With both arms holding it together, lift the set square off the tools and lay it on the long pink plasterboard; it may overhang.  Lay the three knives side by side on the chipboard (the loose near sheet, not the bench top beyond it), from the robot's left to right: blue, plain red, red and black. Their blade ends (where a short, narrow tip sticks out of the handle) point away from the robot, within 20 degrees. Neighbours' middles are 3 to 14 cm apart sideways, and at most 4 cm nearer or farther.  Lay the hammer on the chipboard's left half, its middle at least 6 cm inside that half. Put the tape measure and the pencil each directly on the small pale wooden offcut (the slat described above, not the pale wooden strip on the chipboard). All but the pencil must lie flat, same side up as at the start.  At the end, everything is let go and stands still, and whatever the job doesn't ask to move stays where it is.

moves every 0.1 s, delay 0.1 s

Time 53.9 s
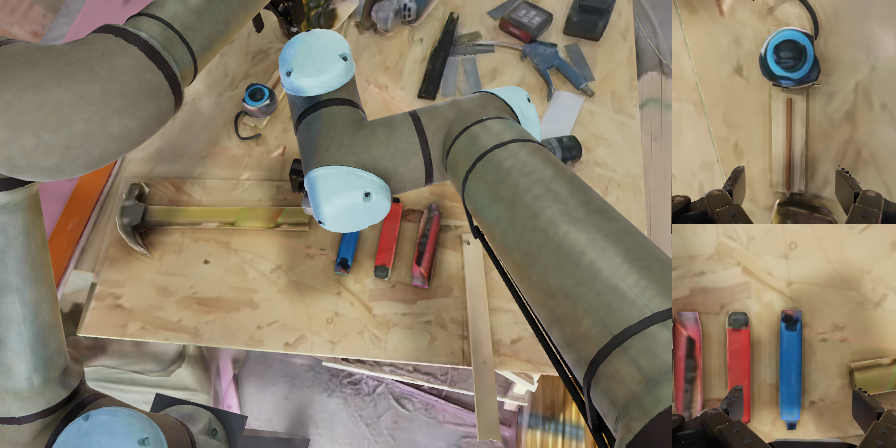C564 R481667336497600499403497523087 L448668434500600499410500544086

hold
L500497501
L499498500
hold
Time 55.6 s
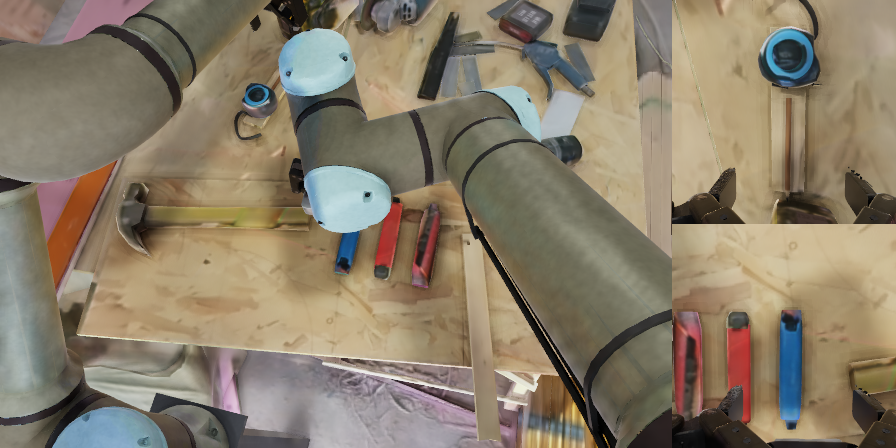C564 R481667336497600499403497523087 L448667434500600500410500544087

done
